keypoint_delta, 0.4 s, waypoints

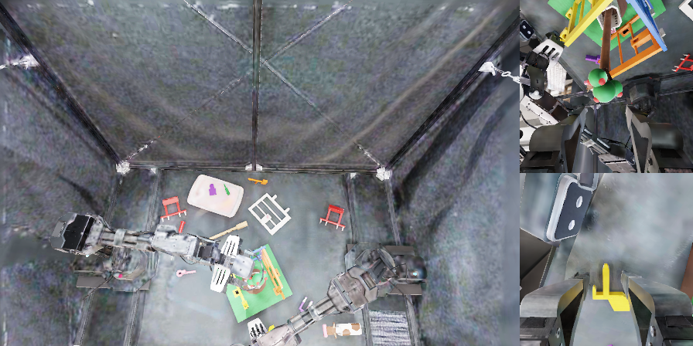R 48 1230 -60, 0 100 -1, -41 0 91, 31. L -10 927 127, 62 77 -16, 30 -4 95, 47. Camera 1249, 3 90 44, 100 -3 0

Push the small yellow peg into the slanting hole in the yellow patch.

R500504500498500504502500496 L500500500501500504499500496
